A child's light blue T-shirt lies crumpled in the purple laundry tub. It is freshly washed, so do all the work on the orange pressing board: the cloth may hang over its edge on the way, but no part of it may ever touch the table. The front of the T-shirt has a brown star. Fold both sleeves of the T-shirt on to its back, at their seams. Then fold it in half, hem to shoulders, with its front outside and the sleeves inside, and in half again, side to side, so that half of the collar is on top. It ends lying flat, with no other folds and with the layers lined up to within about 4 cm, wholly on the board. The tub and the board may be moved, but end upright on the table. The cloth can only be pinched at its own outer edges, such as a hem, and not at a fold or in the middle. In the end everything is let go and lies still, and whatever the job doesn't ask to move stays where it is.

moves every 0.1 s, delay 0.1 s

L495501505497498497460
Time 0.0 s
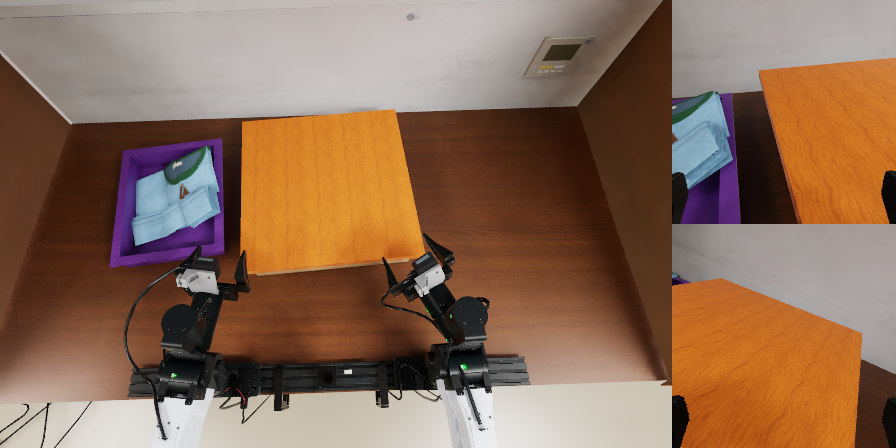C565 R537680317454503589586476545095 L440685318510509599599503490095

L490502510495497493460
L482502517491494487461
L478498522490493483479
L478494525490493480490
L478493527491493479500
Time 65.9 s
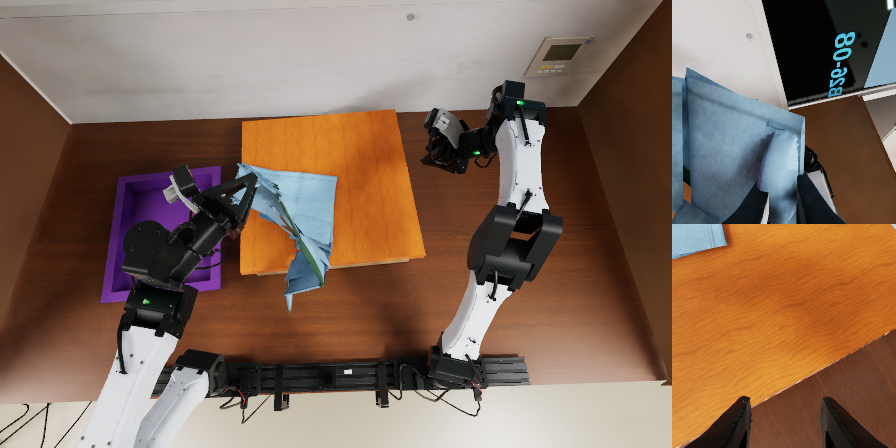C565 R550680372435571526538501593035 L469635330561495579514403483013

R453504498498496500500
R455504498498496500500
R456505497498497499500
R457505497498497499500
R456507497498497499500
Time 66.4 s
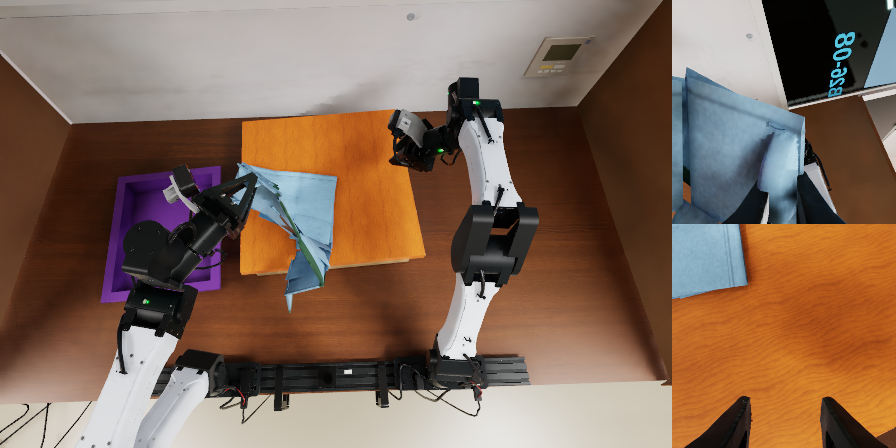C565 R531682374433572520530501595035 L469635330561495579514403483013

R456507498498497500500
R458510498497498500500
R457513498496497500500
R457516499496497499500
R458515500497497499500
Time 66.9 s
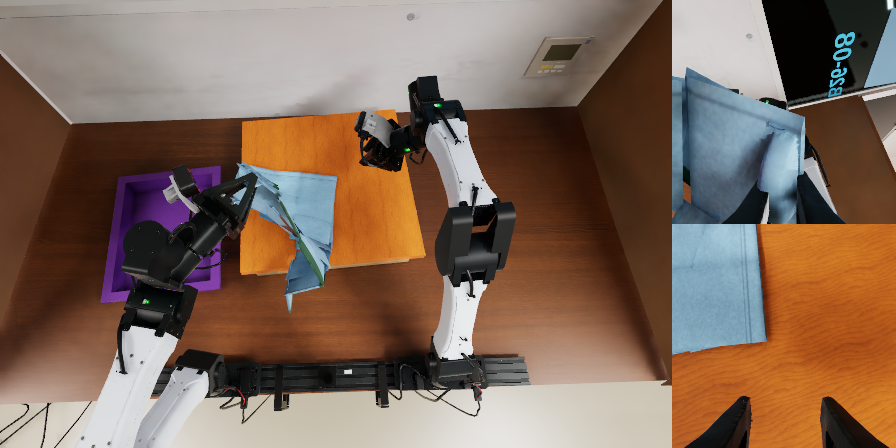C565 R516684374432572516524501597035 L469635330561495579514403483013

R456509502499498500500
R455505504500498500500
R456504504500498500500
R456506503499498501500
R455506503499498501500
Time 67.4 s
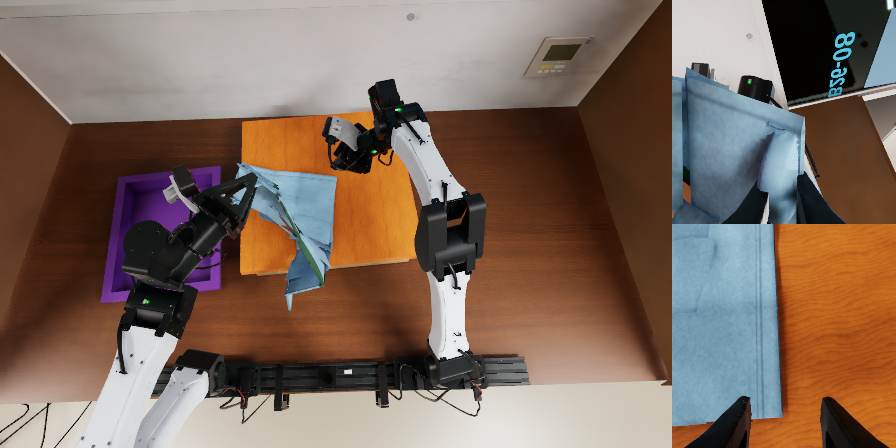C565 R497689375432572511518502598035 L469635330561495579514403483013

R457506503499498501500
R459510503500498501500
R464513502
R469514502500499500500
R474512501
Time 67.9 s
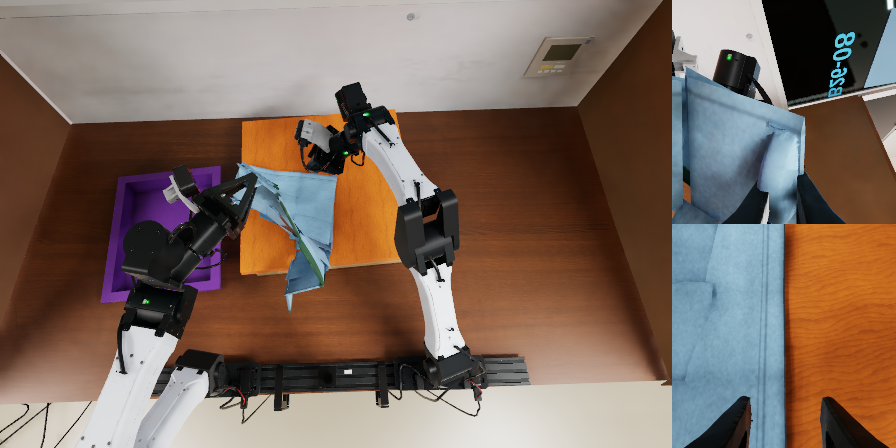C565 R483694376430571508515503599035 L469635330561495579514403483013

R481507501
R487507501
R491508501
R492511500
R493515497
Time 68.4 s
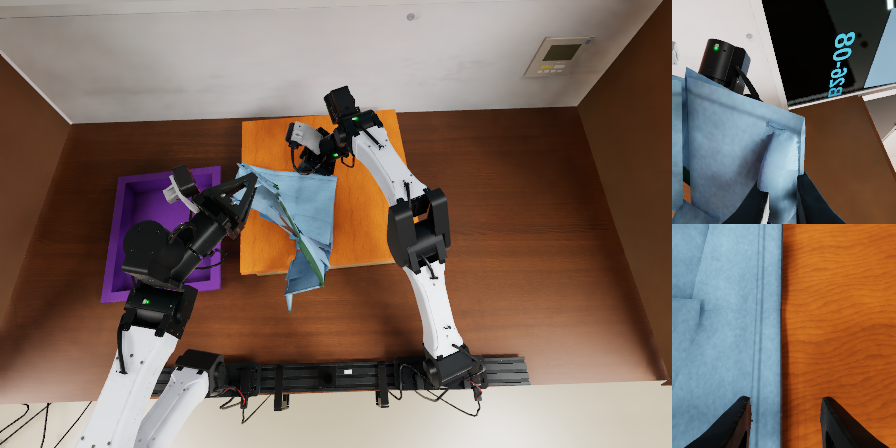C565 R479696378430570510515501599035 L469635330561495579514403483013

R494518495
R493519494
R493520494497500499500
R493518494497500499500
R494515493497500499500
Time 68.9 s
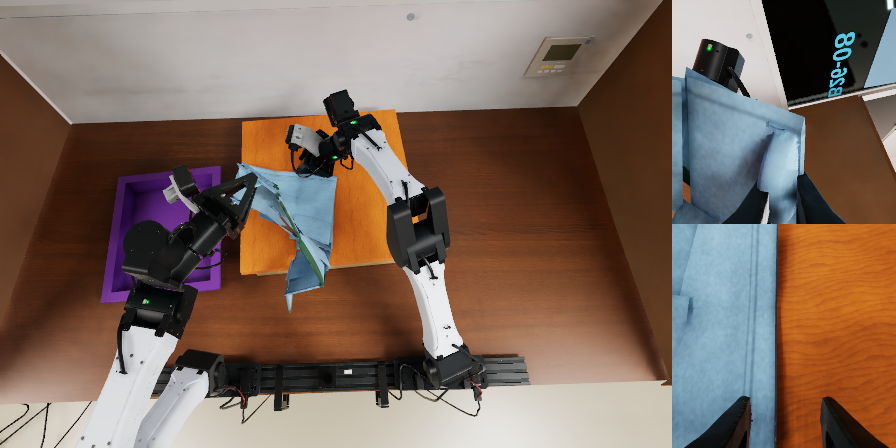C565 R478699379430570510515501599035 L469635330561495579514403483013

R495512493497499498500
R495510494
R494508494
R494505496
R495501497
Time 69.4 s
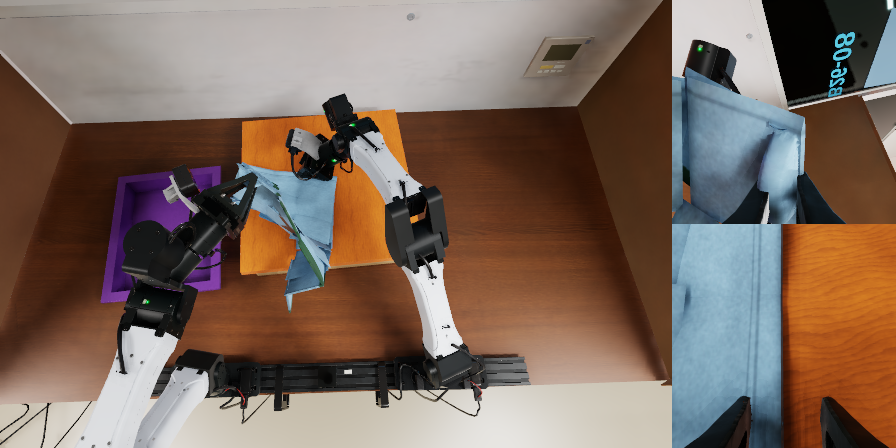C565 R478702378431571508515503599035 L469635330561495579514403483013

R497501498
hold
hold
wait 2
R500503500
R499506499501500501500
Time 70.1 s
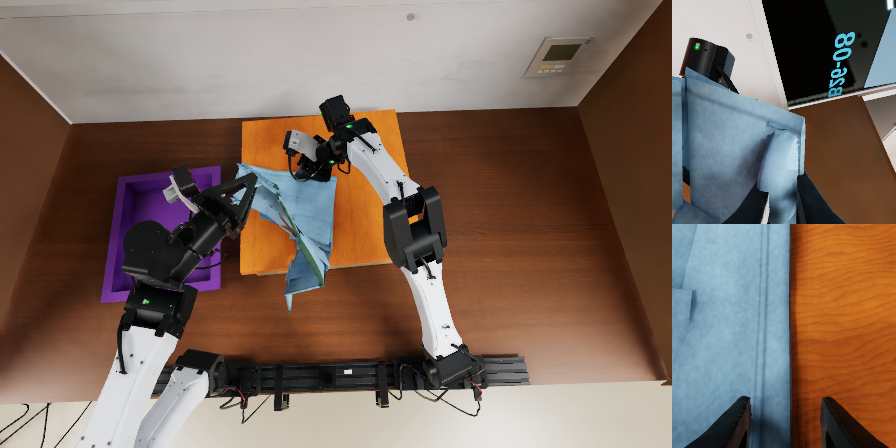C565 R477702377431572508514503599035 L469635330561495579514403483013

R499508499
R501512495
R500500500500500500500
R500500500
hold
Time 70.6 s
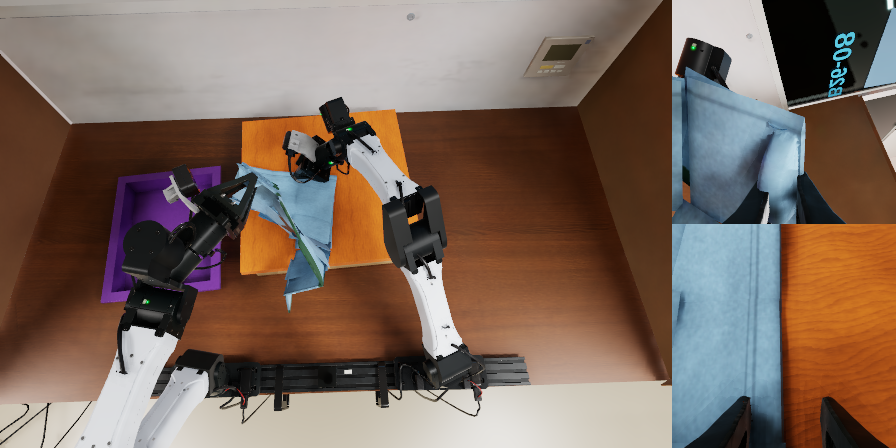C565 R476703378429570509514501599035 L469635330561495579514403483013

hold
hold
R500500500500500500464
R500500500500500500464
R500500500500500500488
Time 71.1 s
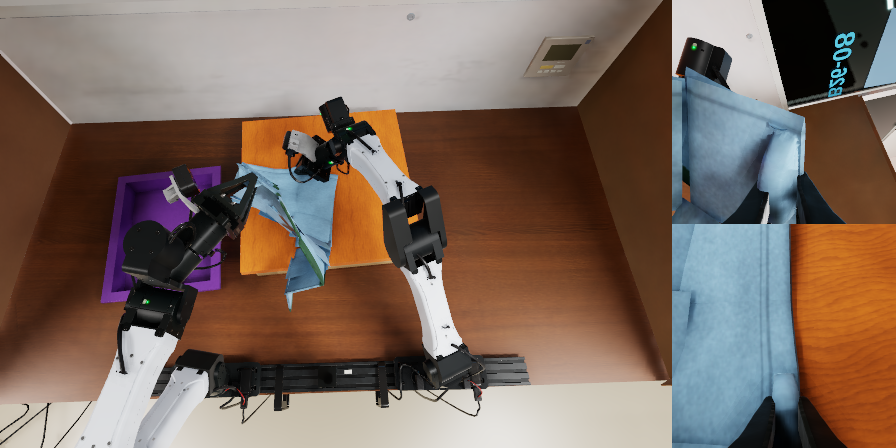C565 R476703378429570510514501599012 L469635330561495579514403483013

R500500500500500500488
R500500500500500500488
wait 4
R508490504503501500490 L501500501499501500490
R516480508507503499490 L503500503
R524471512510504498490 L504500505498502499490
R532462515513505497490 L505498506498503498490
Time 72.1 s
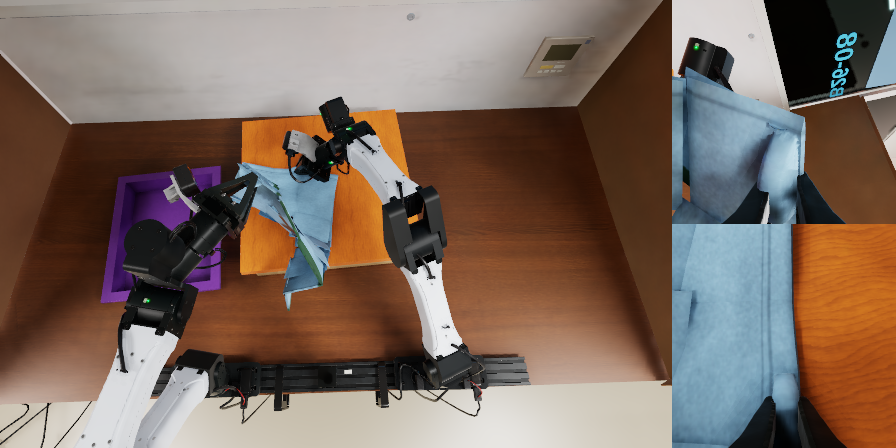C565 R477703379430571511515499599012 L469636331561497579514402485013

R539453519515506497490 L506495506499504497490
R532458514513505499490 L505492503501503498490
R533462513513505499490 L505491503501504497490
R536467513512504498490 L504489505500504497490
R542468517513505497490 L504491508499505497490
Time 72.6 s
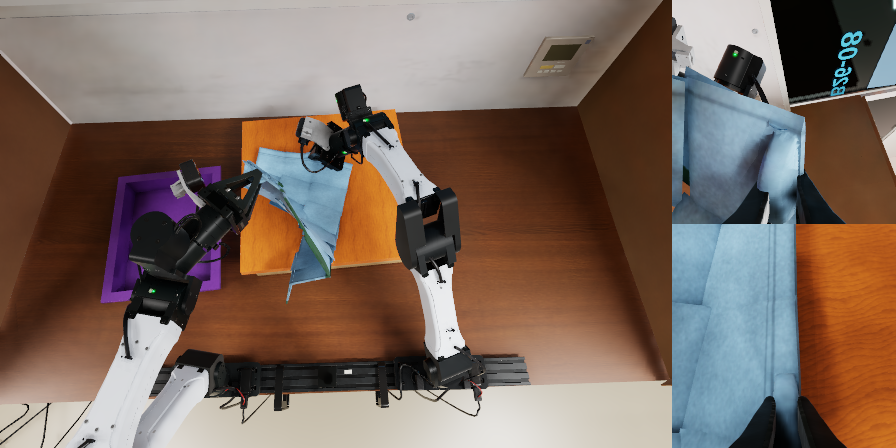C565 R488694385434571524522487597012 L470637334563497578511401487013

R535470514512504498490 L503489505500504498490
R536473513512504498490 L502485505502504497490
R537476514512504498490 L502483506502505497490
R544479517513506498490 L501485509501505496490
R536479513511505499490 L502487505501504497490
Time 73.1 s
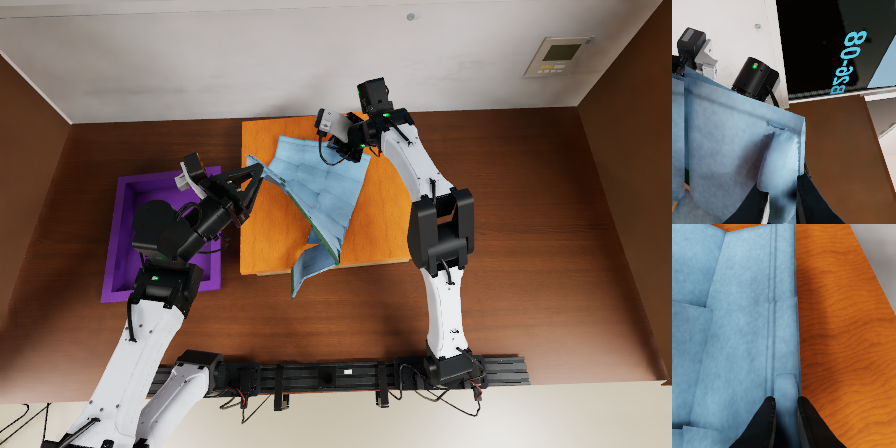C565 R501692392438570536528477593012 L470638338565498576508401490013

R537479512510505498490 L502486506501505497490
R537477513510505498490 L501484508501505497490
R544477516511506498490 L500485511500505497490
R537478512509505499490 L501487507501505498490
R537480512508505498490 L500487508501505498490
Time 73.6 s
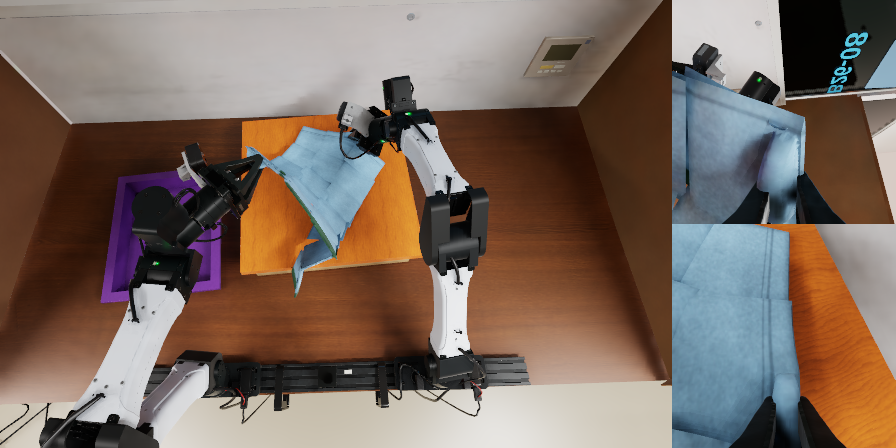C565 R515692399443569545535471589012 L470638343568498573504400493013

R537482513509505498490 L499488510501505497490
R543483517510505498490 L497489513501505497490
R536485513508505498490 L499490509501504498490
R536492513506505498490 L497493510500505498490
R536497515506505498490 L495494512501505497490
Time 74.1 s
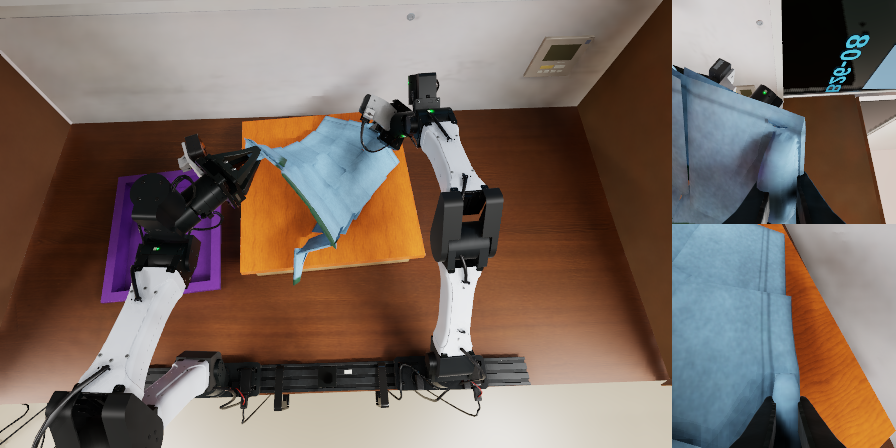C565 R527691404448567552540465585012 L468639347570497571501400495013

R541502518506505498490 L492498515500506497490
R535503515504504498490 L496499510499505498490
R530507513502504499490 L497508508497505500490
R525507513502503500490 L497516508497505502490
R527507514502504501490 L494526511495505504490
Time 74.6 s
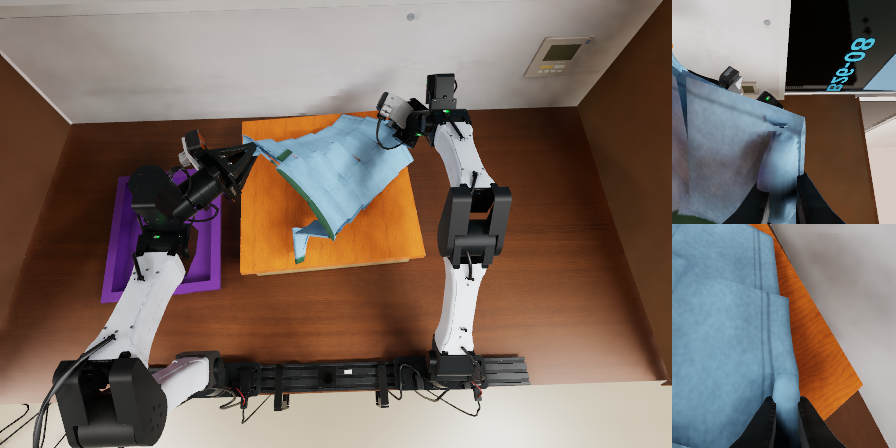C565 R537694408452567556544463582012 L465644352573498569499400499013

R523504511503503501490 L497518507497504503490
R520502509503502501490 L498522504498504505490
R516500507502501501490 L499528503497504507490
R516502507 L497540505494503509490
R515501506 L498531504496503508490
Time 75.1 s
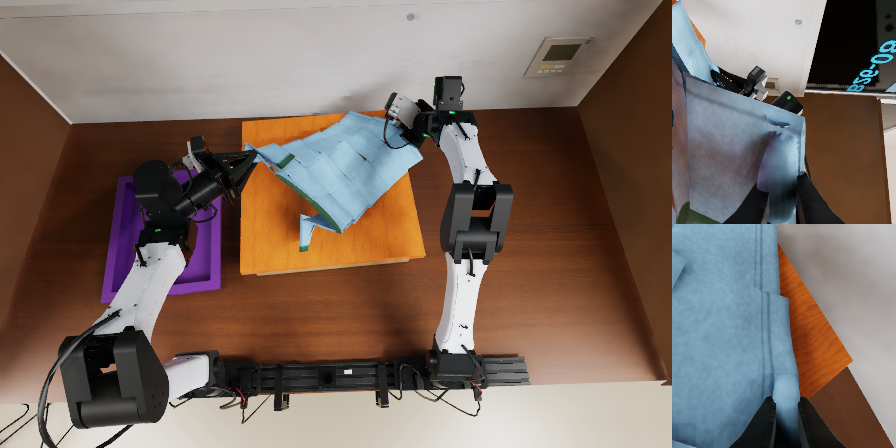C565 R543698411453567558547463580012 L463655355575508566503400508013

R514501505501501501490 L498530502498502508490
R513500504 L499535502497502509490
R512500504 L498545502494502510490
R512499503502501501490 L498536502496501508490
R512499504 L498535501497501509490
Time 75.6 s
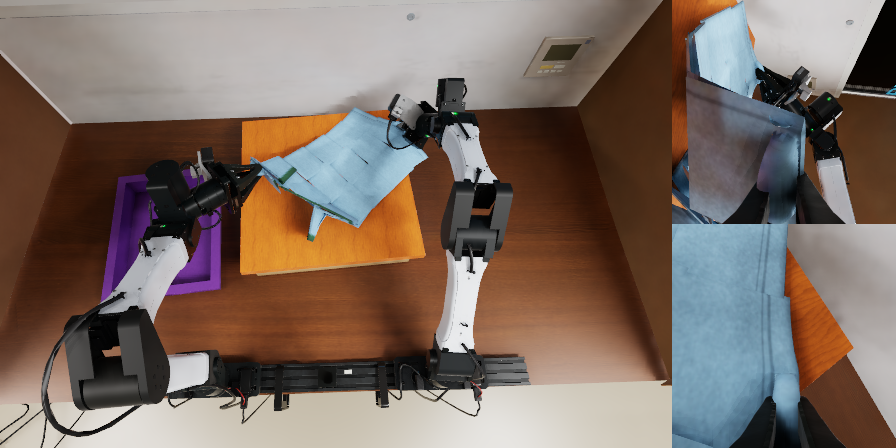C565 R545701412454568557548465580012 L463671356575521563513402517013

R511499503502501501490 L497535501497500510490
R511501503 L497539502495500510490
R511502503 L498536502496500509490
R511501502 L499527501498500507490
R510500502501500501490 L500523500498500506490
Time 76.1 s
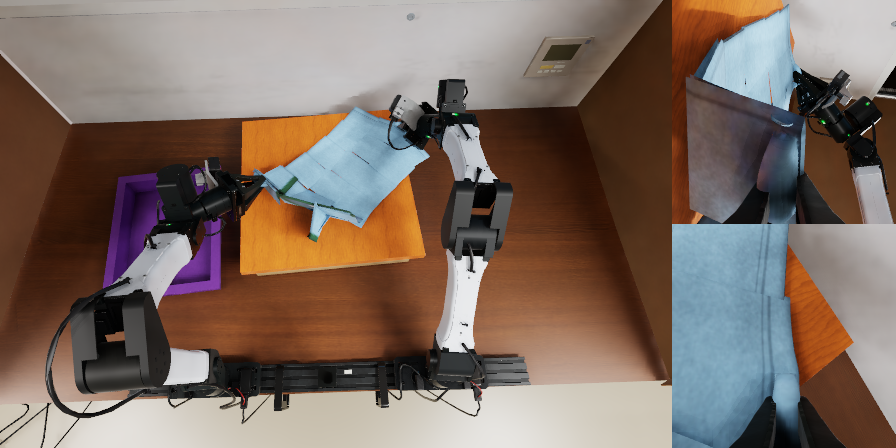C565 R546702413454567558549465580012 L462681356573530561521405522013

R510500502 L501522500497500506490
R509500502 L501522499497500505490
R510500501 L501520499497500505490
R510501501 L501519499497501505490
R510501501 L501518499497501504490
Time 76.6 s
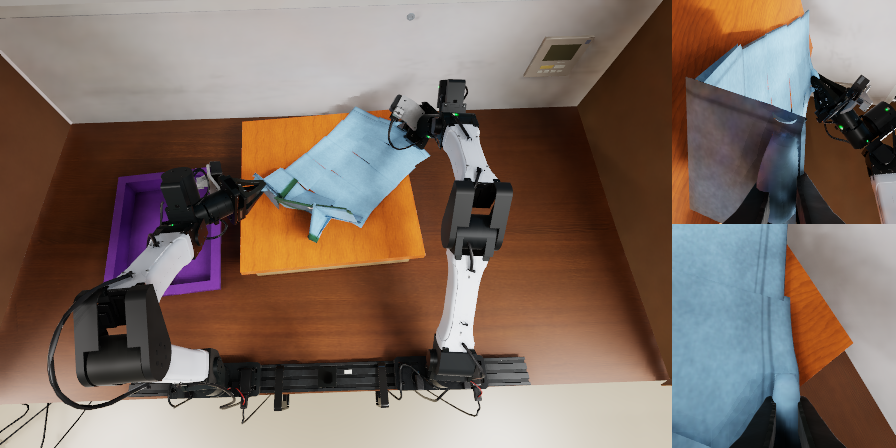C565 R546702413453567558548465580012 L461687356571536561526407524013

R510501501 L502517500497501504490
R510502501500501501490 L502515500498500504490
R510502501 L502512499498500503490
R509501501 L502510499498501503490
R506501501 L503510498498501502490
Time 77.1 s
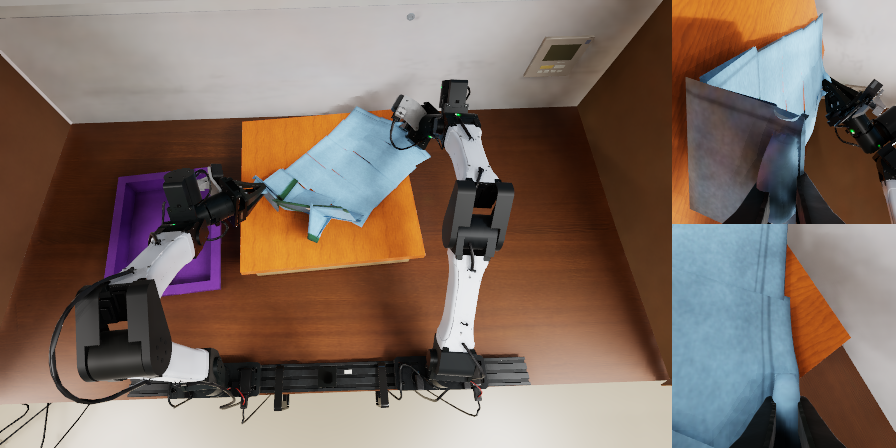C565 R548702413453567558549466580012 L460689357570538561528407526013

R503501501 L503509499
R502501501 L503508499
R502501501 L503508499
L503506499
L503505499
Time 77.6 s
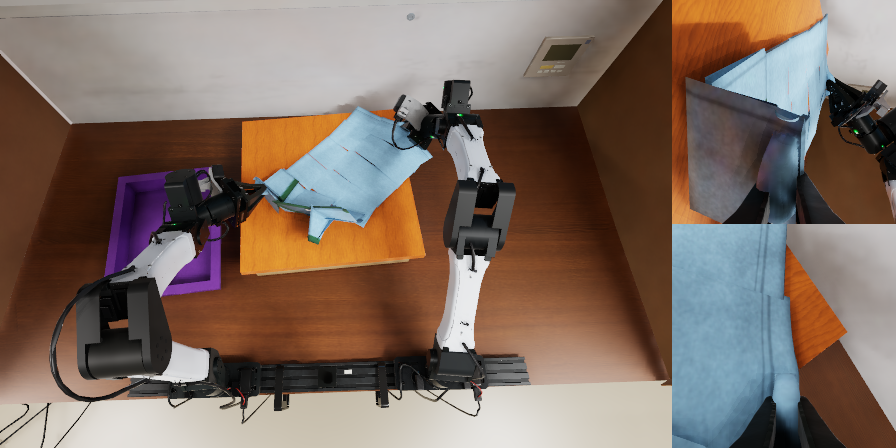C565 R548702413453566558550466580012 L460691357570539560529408526013

L502503499
L501502499
hold
hold
hold
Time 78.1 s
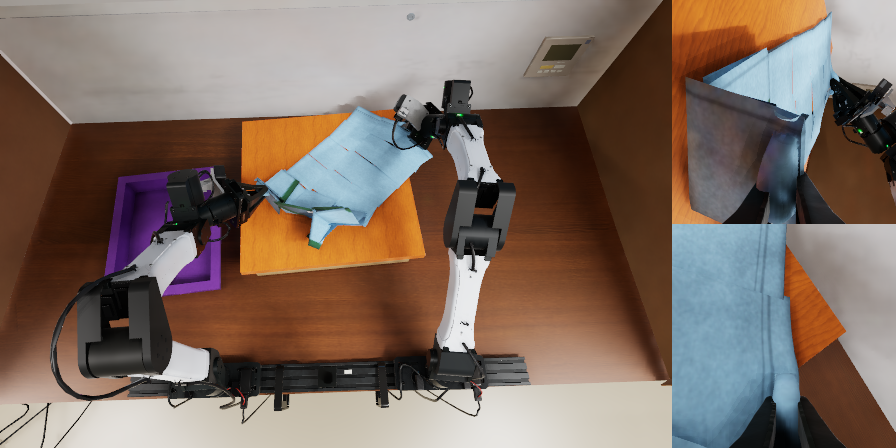C565 R548702413453566558549465580012 L461692356569540560530408527013

hold
hold
hold
hold
hold
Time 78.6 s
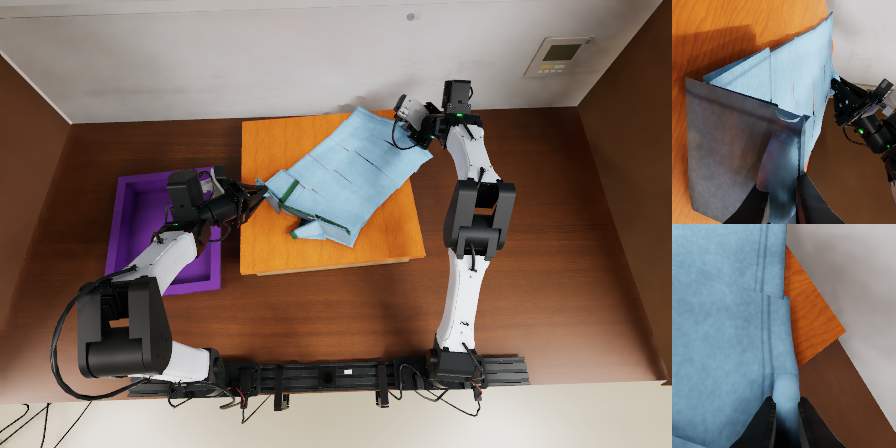C565 R548702413453566558549465580012 L461692356569540560530408527013

hold
hold
hold
hold
hold
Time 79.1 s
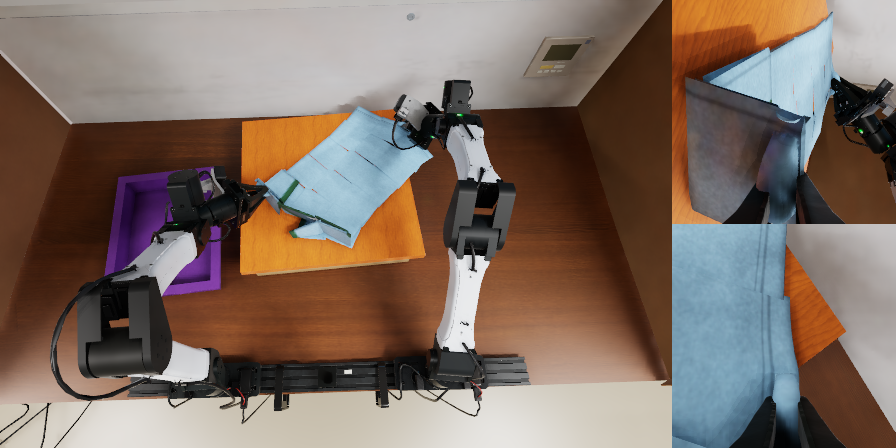C565 R548702413453566558549465580012 L461692356569540560530408527013

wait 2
R498493500500501499490 L500491503504502498490
R496485499499503499490 L500483506508503495490
R493472498499505499490 L501469509514505491490
R490459498500506500490 L502461509516507488490
R488446497502507501490 L502456505515509486490
R486433497504507501490 L501453502514510486490
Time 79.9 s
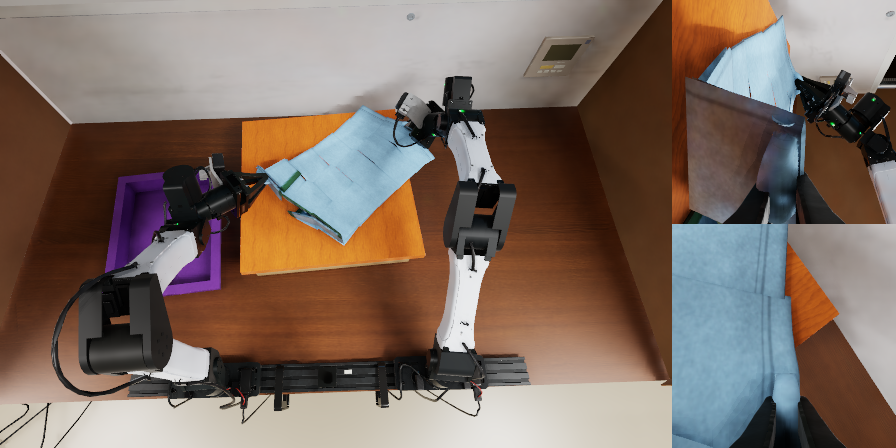C565 R551700413459571557554468578012 L463679361576520562523403504013

R486421494506506502490 L503446499514511488490
R488426496508503502490 L502461498508508492490
R489421494510503502490 L502454499509508494490
R493422489510502502490 L509441494513507496490
R498419485510501503490 L517426489517507498490
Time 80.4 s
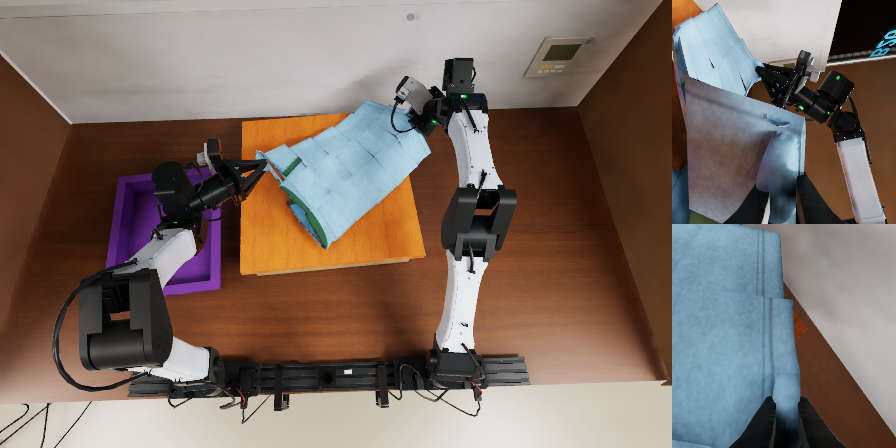C565 R550687412464572559558468575012 L465665361583503556512401488012

R496428488511500503490 L514440488513505499490
R499428487513499504490 L522436480515506500490
R505431484512499505490 L528436475515505500490
R508436482512499505490 L532436473515505500490
R507440481511498505490 L529436474516503500490
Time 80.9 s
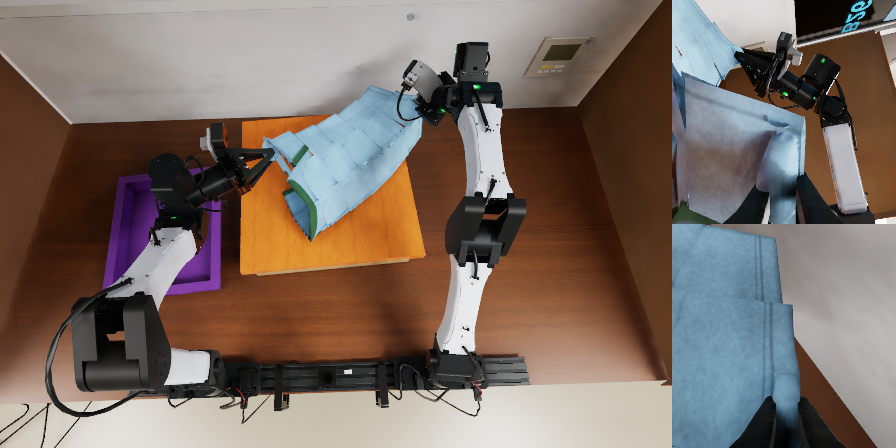C565 R554671409465567566560462570012 L476649353588497548509403477012

R504446480510496505490 L524442478515501500490
R497457483508495505490 L516455485512499500490
R498461481508495505490 L516456484513499500490
R499461480508495504490 L519454481513499501490
R502457478509496504490 L524449476515500501490
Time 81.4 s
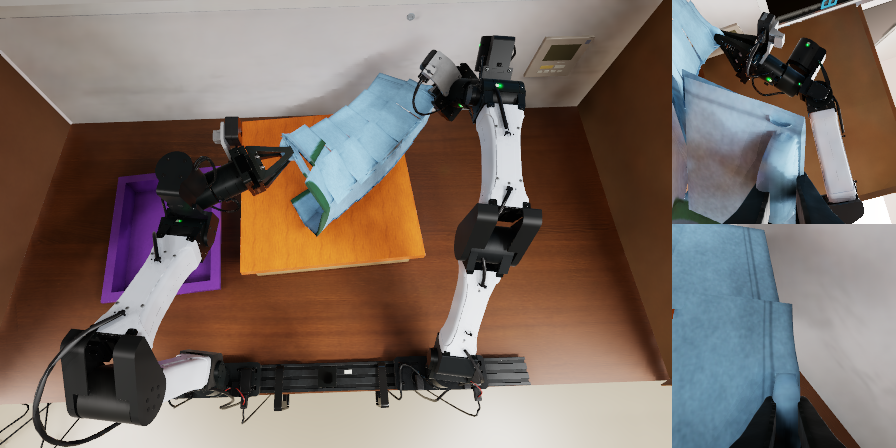C565 R559663406464562570561459568012 L485640346590496544509404472012

R499457481509496504490 L516451481516499500490
R499458480509496504490 L516452480516499499490
R500460479509495504490 L520456479513499500490
R502461477508495504490 L525454474513500500490
R499463480508495503490 L516455479515498499490
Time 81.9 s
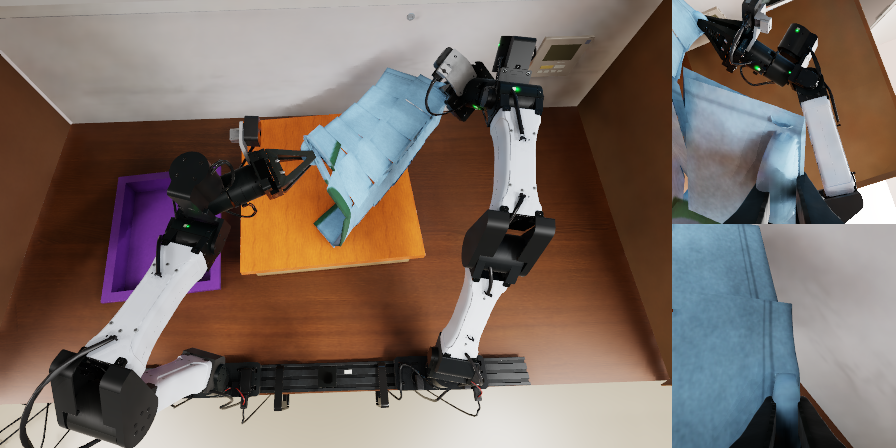C565 R565657403463558573563457565012 L497632338592495540510407465012

R499462479508495503490 L515454479515498498490
R499463477508495504490 L519456477514498498490
R502463476509496504490 L524455472514499499490
R499464479509496503490 L515457478513498498490
R498465478508495503490 L513456478513497497490
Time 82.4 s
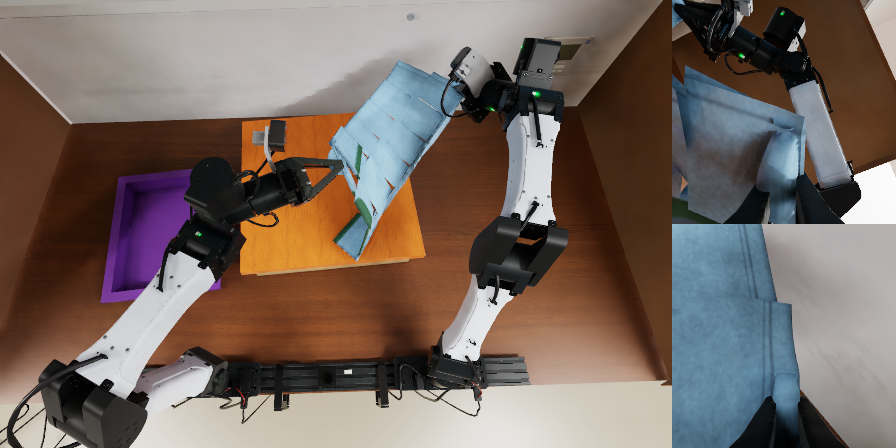C565 R570653400463554576564455563012 L506626330593494537511410458012

R499466477508495503490 L517457476513497497490
R503467475508495503490 L523457471513498497490
R499468478508495503490 L513458478512497497490
R498468478508495503490 L512459479511497496490
R497470478508495503490 L513461478511497496490
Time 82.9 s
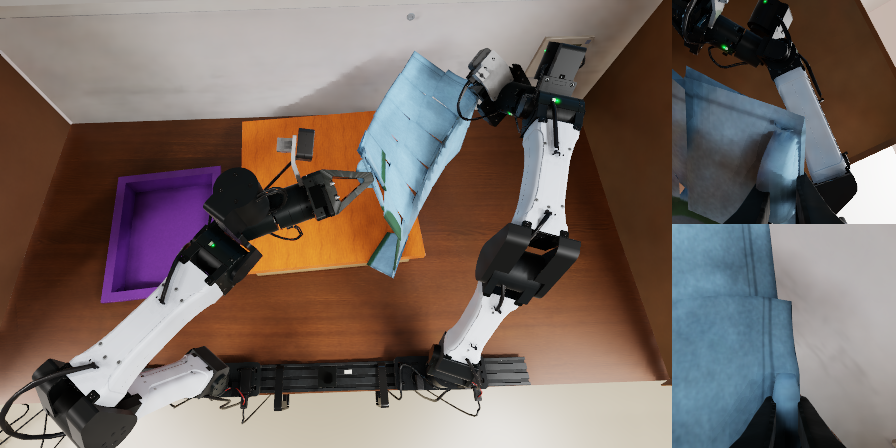C565 R576649395463550578565454561012 L518621321594494535513413452012

R498471478507495503490 L516462475511498496490
R498471479507495503490 L512464480510497496490
R493472481507495502490 L506468487508496496490
R491474482506495502490 L504471491507497496490
R490475483506495502490 L504473492506497496490
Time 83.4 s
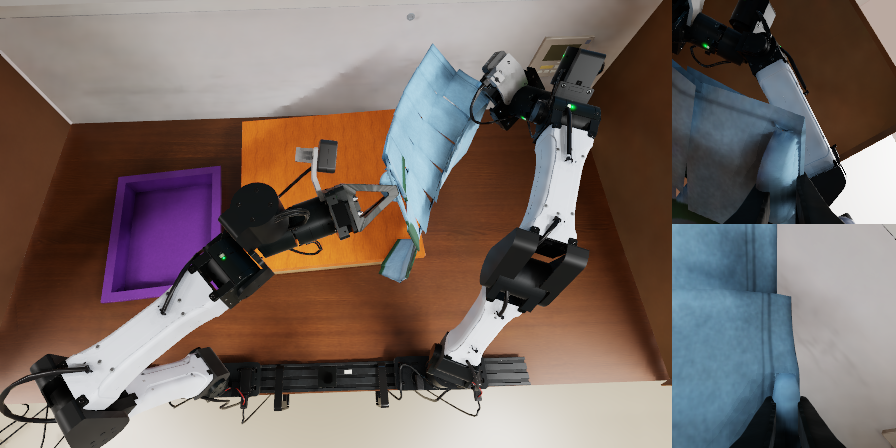C565 R581648392462548579565453560011 L525616313594493534513416447012

R491475483506495502490 L504474492506498497490
R491476483506495502490 L504476492505498497490
R490475484506496502490 L503476493505498496490
R490475484506496502490 L503476493505499496490
R490475484506496501490 L503477493505499496490
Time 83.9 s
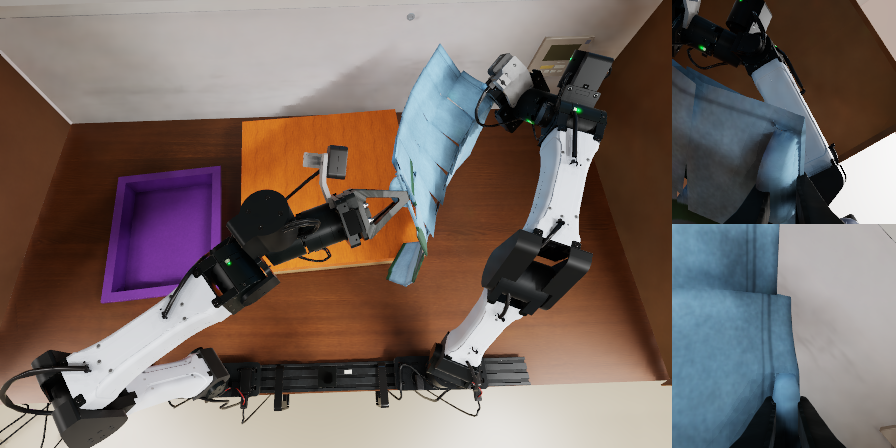C565 R583647391461547580566453559011 L528615310594493534514417445012

R490475485506496501490 L502476493505499496490
R488476486506495501490 L500477495504499496490
R487476487506495502490 L498477497504499496490
R487477487505496502490 L497477498504499496490
R486477487505496501490 L497477497504500496490
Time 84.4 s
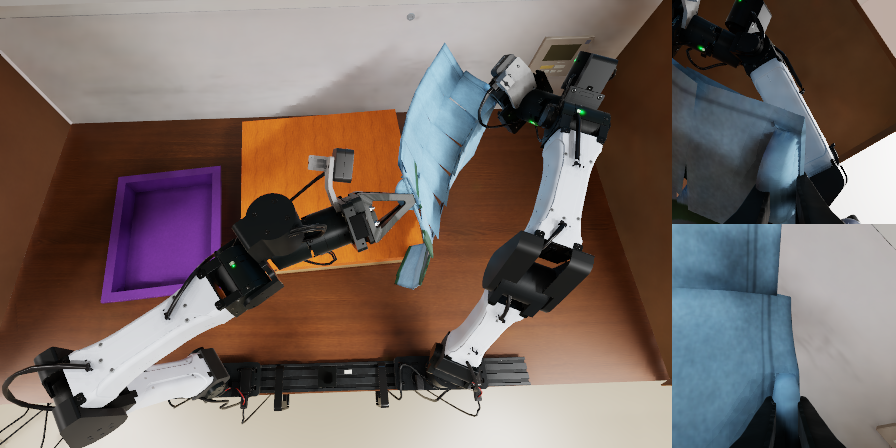C565 R583647390461546580565453559011 L529615309593493535514418445012

R486477487505496501490 L497477497504500496490
R488479489505496501490 L497478496504500495490
R491486493503497501490 L497482496503500496490
R495496498 L498489498502500498490
R498503501 L497491499
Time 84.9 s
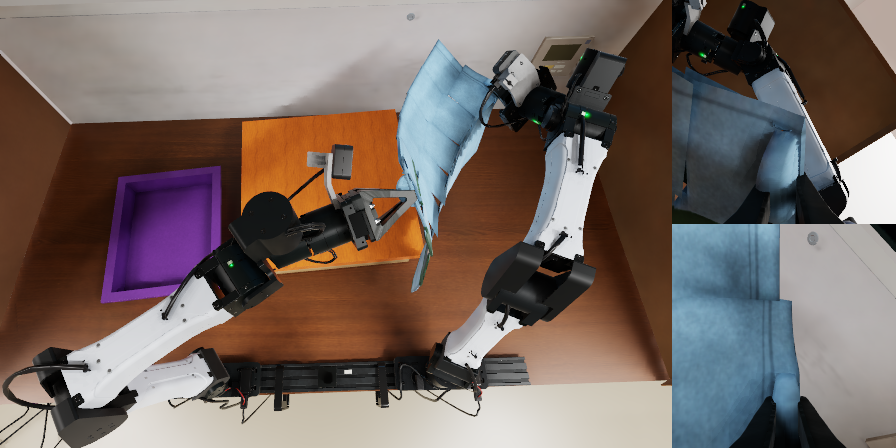C565 R580640387458541581564449558011 L529611308593490535512419443012

R499504501 L498495499
R499504501
R500504501
R500504501
R500504501
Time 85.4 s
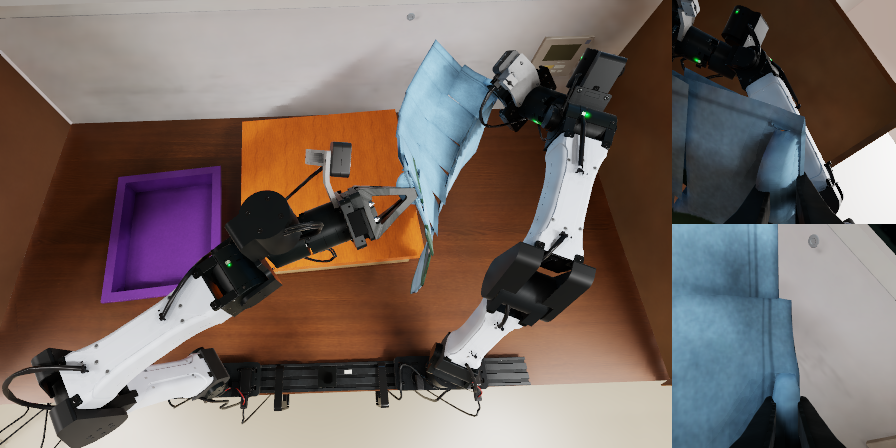C565 R580640386458541581563450559011 L529609308593489534512419442012

R500504502
R500503502
R501503501
R501503501
R501503502
